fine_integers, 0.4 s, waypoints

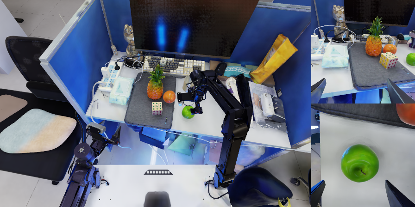R 376 -196 108, -2 8 -100, 100 0 -2, 87. L 232 224 164, 92 -39 -7, -38 -92 10, 88. Camera -116 19 902, 54 -1 -84, 0 -100 1
37638,-19630,10801,-21709,-21700,-685,8683,23168,22431,16439,20595,-3072,18741,8780

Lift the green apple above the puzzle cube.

37986,-19230,3124,-21787,-21692,-803,8779,23169,22434,16449,20594,-3072,18746,8780
